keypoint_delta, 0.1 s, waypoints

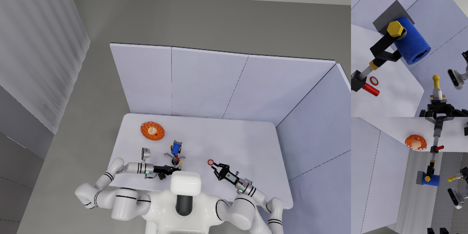R 220 1065 330, -80 1 61, -59 19 -78, 14. L 28 1188 340, 97 25 0, 19 -76 -62, 23. Camera 1399, 2 86 50, 100 -2 0

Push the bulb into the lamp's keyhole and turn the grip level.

R500500500503500504497502497 L492498503500500509505486489
